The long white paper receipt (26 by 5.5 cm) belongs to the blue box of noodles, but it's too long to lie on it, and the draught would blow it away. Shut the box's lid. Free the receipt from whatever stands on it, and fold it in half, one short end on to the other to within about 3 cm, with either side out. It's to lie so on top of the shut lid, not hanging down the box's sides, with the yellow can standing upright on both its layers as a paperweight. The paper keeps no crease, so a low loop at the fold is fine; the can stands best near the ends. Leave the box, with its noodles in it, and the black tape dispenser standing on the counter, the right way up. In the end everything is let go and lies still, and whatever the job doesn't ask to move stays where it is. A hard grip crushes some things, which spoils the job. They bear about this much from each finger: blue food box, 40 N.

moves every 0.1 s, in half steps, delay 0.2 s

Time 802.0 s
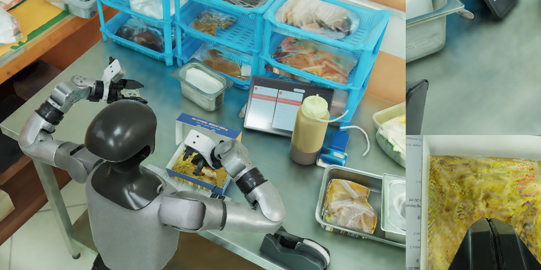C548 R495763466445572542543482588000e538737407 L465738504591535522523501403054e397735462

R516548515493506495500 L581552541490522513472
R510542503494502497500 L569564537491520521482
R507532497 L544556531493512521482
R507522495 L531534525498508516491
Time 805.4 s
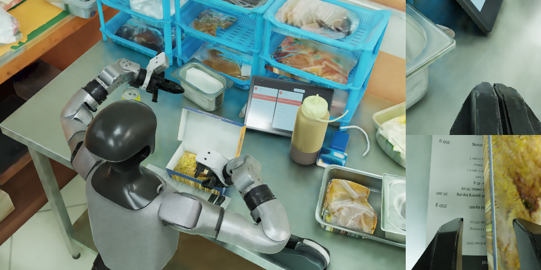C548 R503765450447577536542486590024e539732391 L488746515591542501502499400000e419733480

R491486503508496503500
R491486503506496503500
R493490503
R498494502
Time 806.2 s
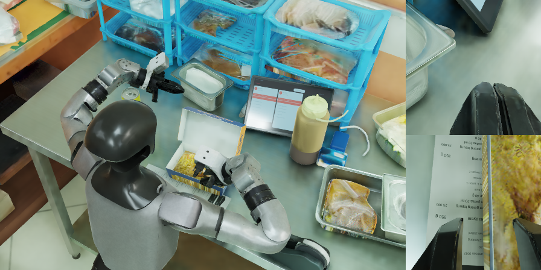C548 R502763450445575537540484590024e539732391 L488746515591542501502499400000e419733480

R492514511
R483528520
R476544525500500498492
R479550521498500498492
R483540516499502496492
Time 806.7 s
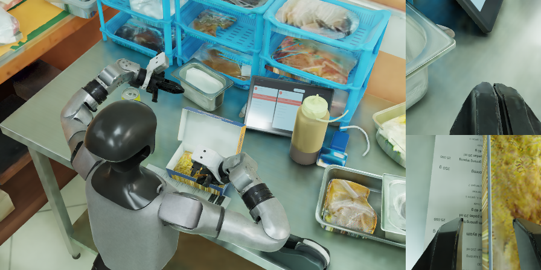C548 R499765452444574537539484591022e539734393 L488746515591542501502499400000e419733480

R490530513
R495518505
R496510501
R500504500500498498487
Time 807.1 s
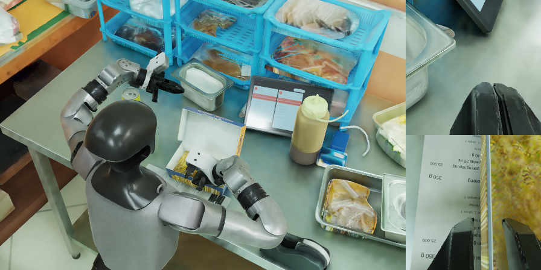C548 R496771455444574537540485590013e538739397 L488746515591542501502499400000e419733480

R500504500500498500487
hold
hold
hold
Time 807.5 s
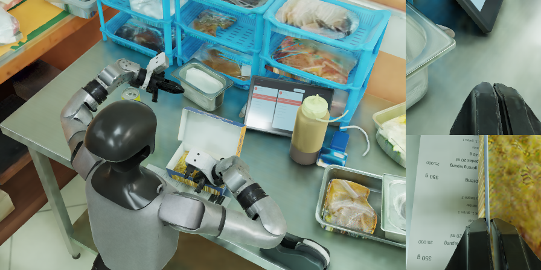C548 R496772455445574538540484590002e538739398 L488746515591542501502499400000e419733480

hold
hold
hold
hold
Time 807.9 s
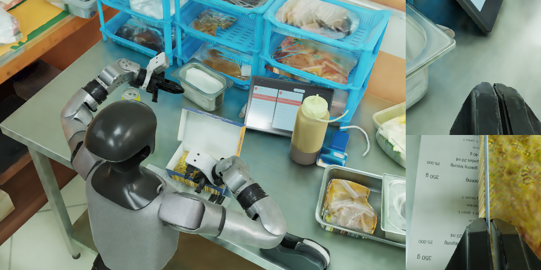C548 R496772455445575537540484590002e538739398 L488746515591542501502499400000e419733480

hold
R498486500
R498470500
R498472500
R499476504
R499480508506500499499
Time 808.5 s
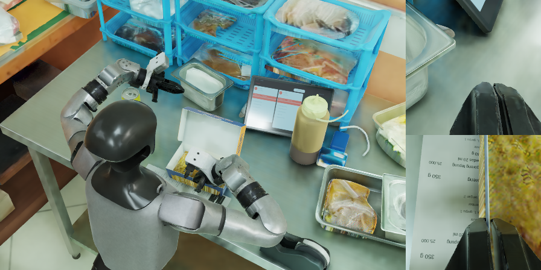C548 R496771455445576535540487591002e538739399 L488746515591542501502499400000e419733480

R501480508508500499499
R501482508508498499499
R500482510510498500499
R498484510508498499499
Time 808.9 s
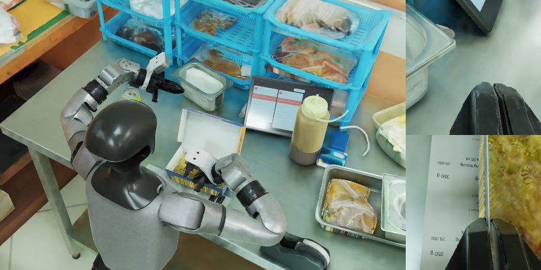C548 R496771454445576534540488591002e538738399 L488746515591542501502499400000e419733480

R501488508506500499499
R499494504
hold
hold
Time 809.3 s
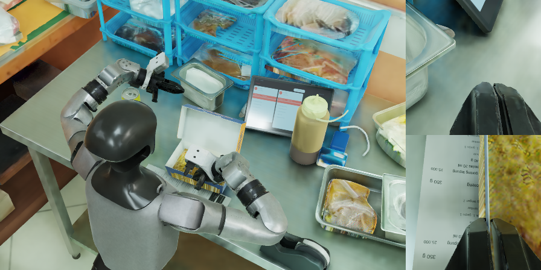C548 R496769455445575536540485591002e538738399 L488746515591542501502499400000e419733480

hold
hold
R505500519500502500499
R509500536500506500499
R514502557500510500499
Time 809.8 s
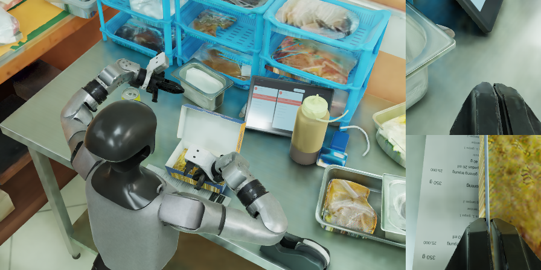C548 R496768455445575537540485591002e538738400 L488746515591542501502499400000e419733480

R521506564498512498499
R521512562498512498499
R520518556496512497499
R513526532496508497499
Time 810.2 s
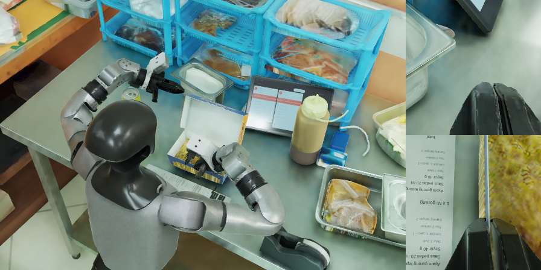C548 R497768465446574540544485589002e537739406 L488746515591542501502499400000e419733480

R508526515
R505520505
R499512504
R500510500
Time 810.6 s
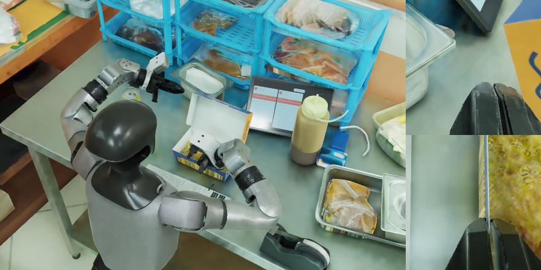C548 R499772470448575541548486587002e536740410 L488746515591542501502499400000e419733480

R500508498
R500508498
R500508498
R500508498
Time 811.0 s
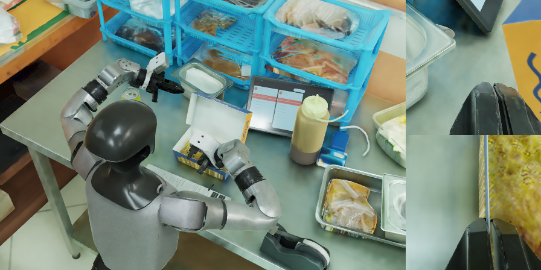C548 R499772470449575542548484587002e536740410 L488746515591542501502499400000e419733480

R501506496
R499506496
R499506496
R501506496
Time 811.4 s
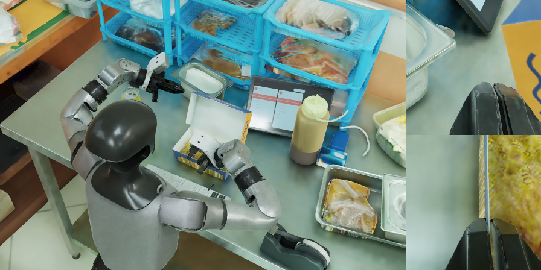C548 R499772471449575542547484587002e536741410 L488746515591542501502499400000e419733480

R501506496
R501504496
R501504496
R498504498
R500504498
R500504498
R500504498
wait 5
R500502498500500500515
R500502498500500500515
R500498500502500502510
R501494506
R501494506
R501494504
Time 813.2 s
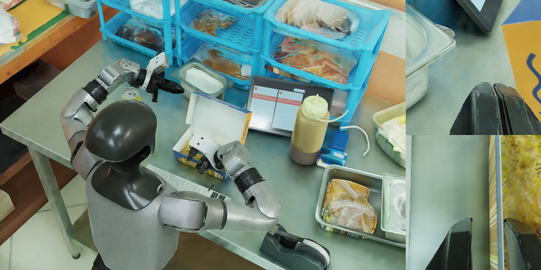C548 R499773470448576540547486587015e536741410 L488746515591542501502499400000e419733480

R501494504
R514472486 L507510509
R525450467 L513518520
R485456437498498502500 L526528526
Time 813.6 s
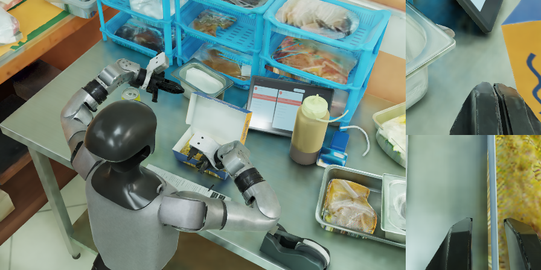C548 R499773470449575542548484587015e536741409 L488746515591542501502499400000e420734480

R434476415493494505500 L534534528
R408506417486492514509 L546538515
R408524429479490519509 L554536506
R426530452477492519509 L543520480502502502500
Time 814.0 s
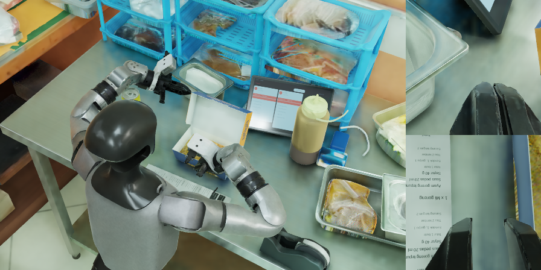C548 R496766461447574541547485587017e538739405 L494751518591542500501498400000e425736482

R447528464480494513505 L528504460501506504500
R473522476485496506500 L502492434501506504500
R487516482490496502500 L486486421
R496510489494498501500 L475488411500506500500
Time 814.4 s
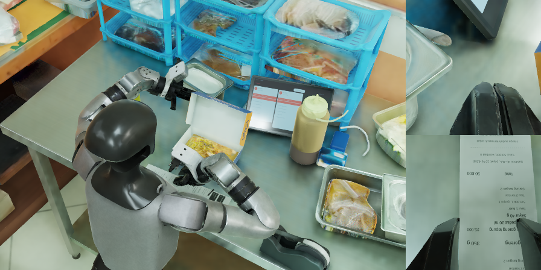C548 R484769454439572533545498589027e535744407 L500755515590544499500498400000e428739482

R495508491496498501500 L475494409500506498500
R495508491 L475502413501510504500
R495506491 L479504416501516508500
R497504493 L483518427502520516500
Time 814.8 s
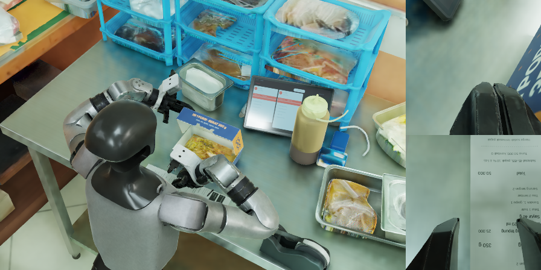C548 R483770453438572531545500589028e535745407 L494756499588547497498498400000e418740479

R499502496 L486536433503522523500
R499502496 L490548448503522523500
L492556458503520521500
Re506488499 L494548475502514514500
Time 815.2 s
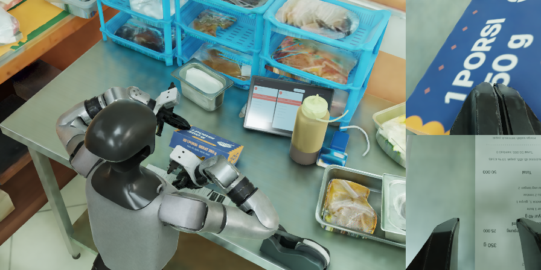C548 R483771452438572530544500590028e535745407 L492758488583554488487499401000e415740477

Re506488499 L497536481500512510500
L500522490501506504500
L501512494
L500504498
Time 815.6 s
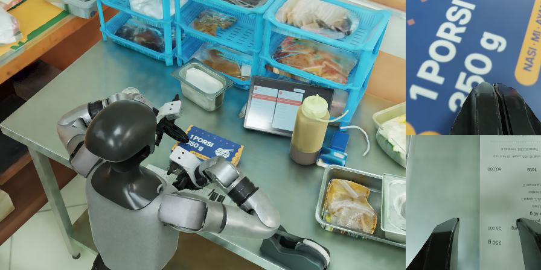C548 R483771452438573529544501590028e536744407 L491765484577561482478499402000e416740477

L498504498
hold
hold
hold
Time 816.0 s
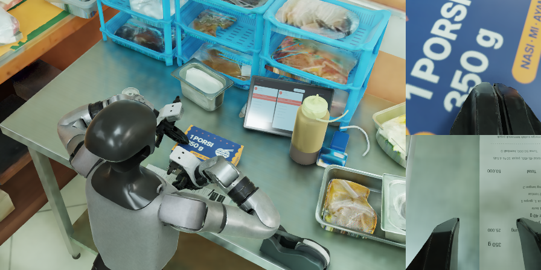C548 R483771452438572530544501590028e535744407 L491766483577562481477499403000e416741477

hold
hold
R498526500 L476476512498494498514
R496552501500502500500 L452452523499488494508
R499552504 L426424533498482488510
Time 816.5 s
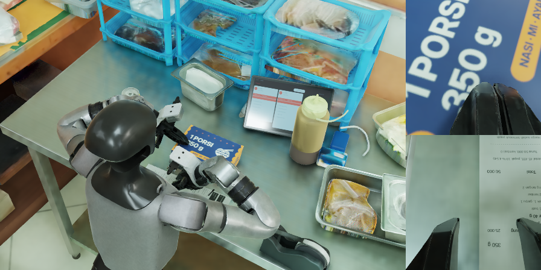C548 R482772451437572529543502590028e535744406 L490766484577562483479499402003e413739476

R499536504 L418404534497480481505
R499516504 L413394539499478480515
R500508502 L416388544502476476512
R498502500500500500472 L411398555506474477529
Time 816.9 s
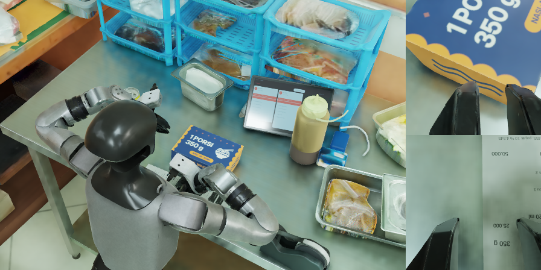C548 R482778452438572530545502589028e535747404 L476757490579560491491497400015e404733470

R498502500500500500472 L401410564507468481524
R498502498500500500486 L383448575507462491540
R498500498500500500493 L375476576505460497531
R498500500500500500493 L384504569502466498522
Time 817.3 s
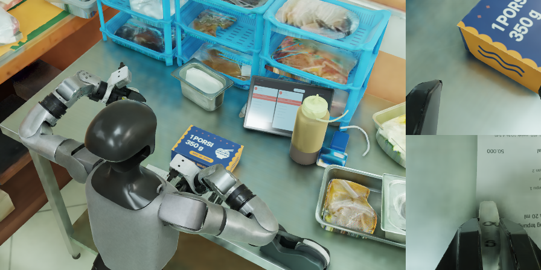C548 R482779452438572530545502589008e534747404 L459743499586551505507497400052e396731462

R498500500500500500493 L398520561502474500508
L425526543502484500500
L445526532500490502500
L471518516
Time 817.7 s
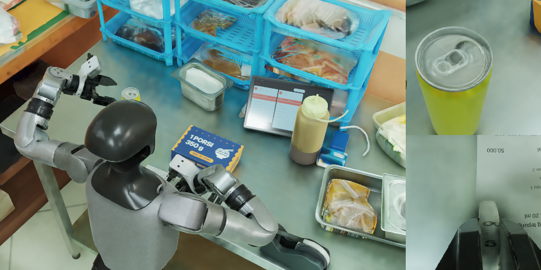C548 R482779452438572529545502589008e534747404 L440744510584549522526499403080e394734458

L485510506
L496504499
hold
hold
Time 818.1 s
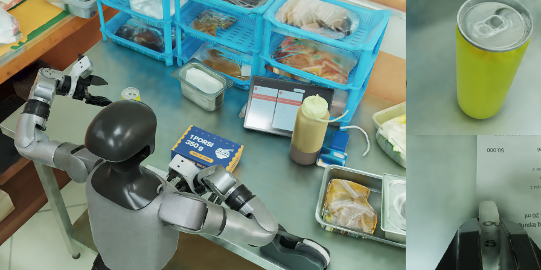C548 R482779452438573530545502589008e534747404 L435746513583549525529499404080e394734458

R502476502503504505493
R503454505507506507493
R501426504510510514493
R503412507510512516493
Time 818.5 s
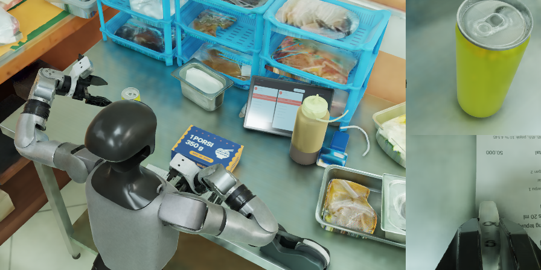C548 R482777453438571532546500589008e534747404 L435747513583550525529499404080e394734458

R503398519511514518493
R504390529513516518493
R503378545515518522493
R506372555512520524493e509444550
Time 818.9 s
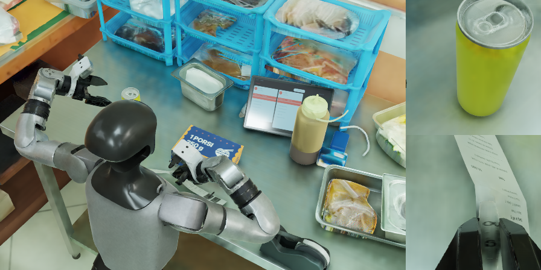C548 R483762455435563543553497585008e535744406 L435747513583550525529498404080e394734458

R506372564512520526493e509434546
R507378570512520528493
R506402582512518530493
R508424592512518528493
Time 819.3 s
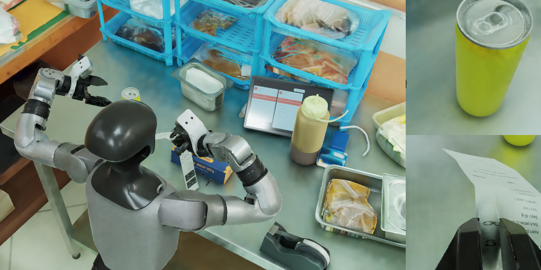C548 R484737467434547558564494577008e536736416 L435747513583550524529498404080e394734458

R514452607512520524493
R520468618515522521493
R521480613516520517493
R520486604514520514493
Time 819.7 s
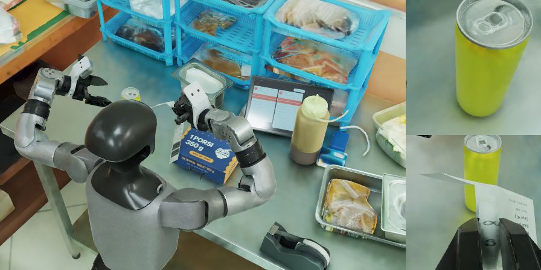C548 R484727482433534567571499571008e533733424 L435747513583550524529498404080e394734458

R516488579513514510493
R511490558509510507493
R507490531506506503493
R502492514
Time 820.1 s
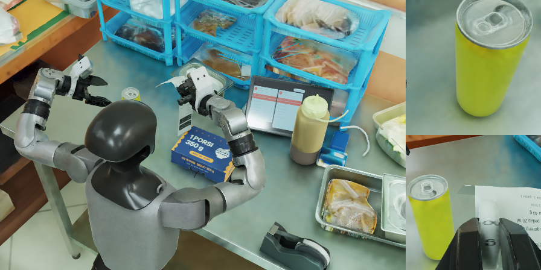C548 R486726498438523575577502563008e529735429 L435747513583550524529498404080e394734458

R499492504
R498490502
R498490502
R498492502
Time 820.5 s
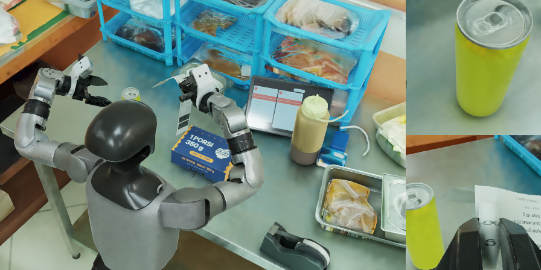C548 R487726501440522577579502562008e528735430 L435747513583550524529498404080e394734458

R498494502
R498496500
hold
hold
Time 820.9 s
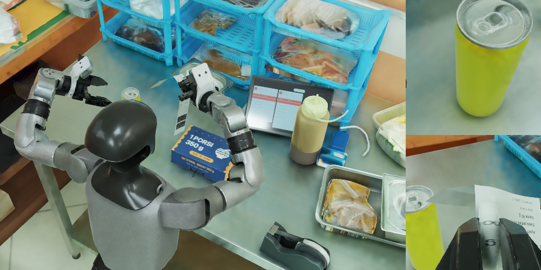C548 R487725501439521577579502562008e528734431 L435747513583550524529498404080e394734458

hold
hold
hold
hold
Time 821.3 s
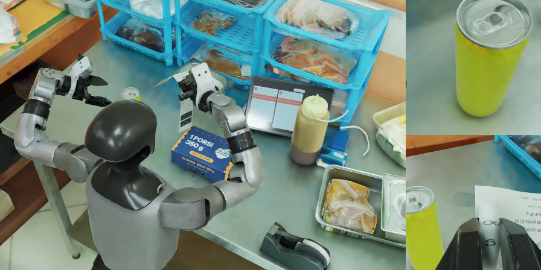C548 R487725501439521577579501562008e528734431 L435747513583550524529498404080e394734458

R516512488502496500493
R530526476500490500493
R547538461500486500493
R554542452500482498493
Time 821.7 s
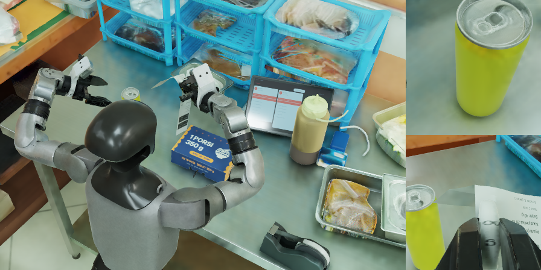C548 R488726500438521576578502563008e529735429 L435747513583550524529498404080e394734458

R557542446502480498493
R553540443502478500493
R549546443502478500493
R549552443502478500493
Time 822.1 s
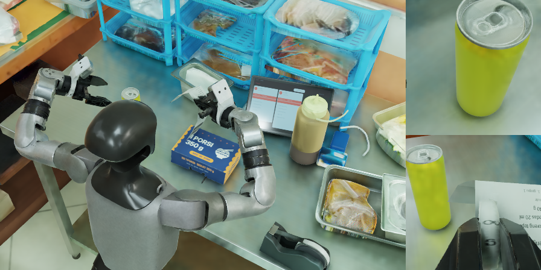C548 R499734490429521568570502572008e534739418 L435747513583550524529498404081e394734458

R545558442502478500493
R543560444502478500493
R537566445497480493493
R532574448492482487493
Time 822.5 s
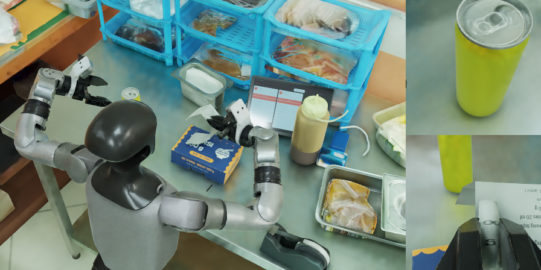C548 R506743481422519559560502580008e536742410 L435747513583550524529498404081e394734458

R522576459482486469493
R515574470474488456493
R507562481469494451493
R502552488469498453493
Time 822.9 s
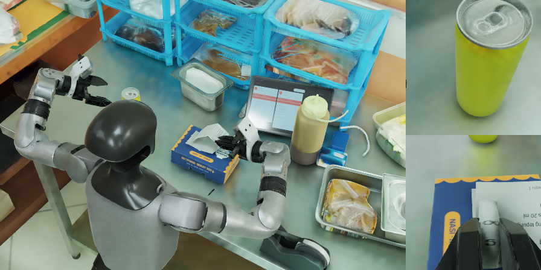C548 R511754474419532549552500586008e536742407 L435747513583550524529498404081e394734458

R501538492473500464493
R503530494480502473493
R505522495488504486493
R507514495493504493493
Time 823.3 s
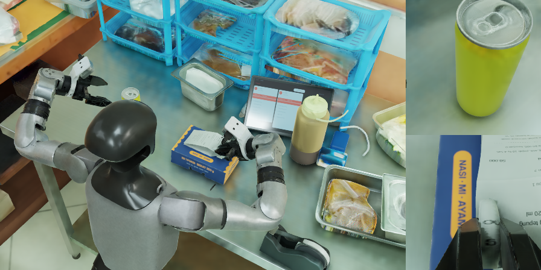C548 R511761472429558539548500588008e537737409 L435747513583550524529498404081e394734458

R507506497
R507504497
R504502499
R504502499
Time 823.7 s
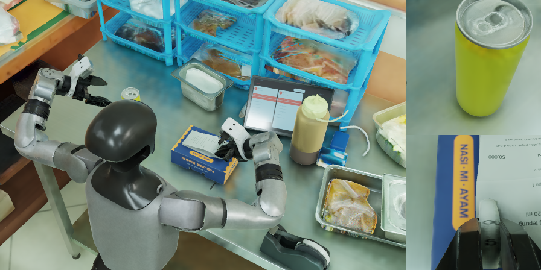C548 R511763471432563537549501587008e538736409 L435747513583550524529498404081e394734458

R504502499
hold
hold
hold
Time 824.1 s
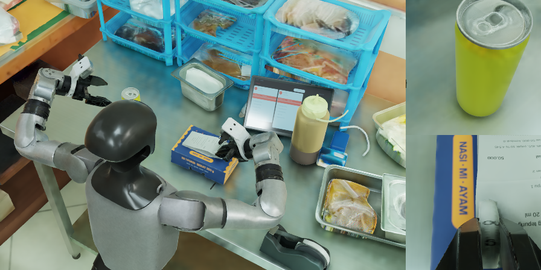C548 R512763471432563537549501587008e538736409 L435747513583550524529498404081e394734458

hold
R500500500500500502525
R500500500500500502525
R500500500500500500518
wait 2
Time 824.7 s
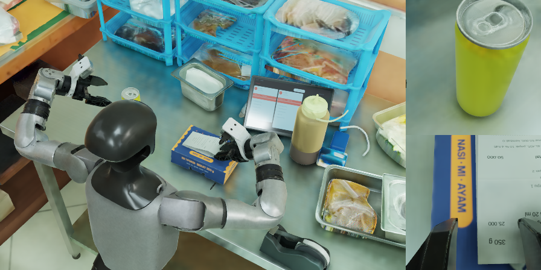C548 R512763471432563538550502587030e538736409 L435747513583550524529498404081e394734458

hold
hold
R514474490505504509519
R528450478510508516519
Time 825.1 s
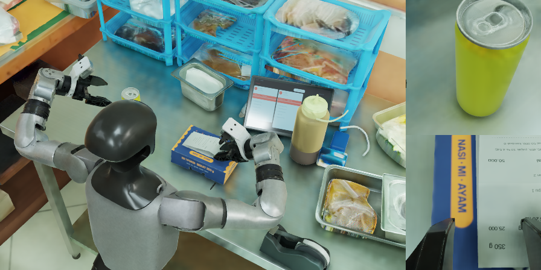C548 R512763471432563537550502587032e538736408 L435747513583550524529498404081e394734458

R537426471515510522532
R535416471516508525523
R528428478515506521521
R522444485512506516511
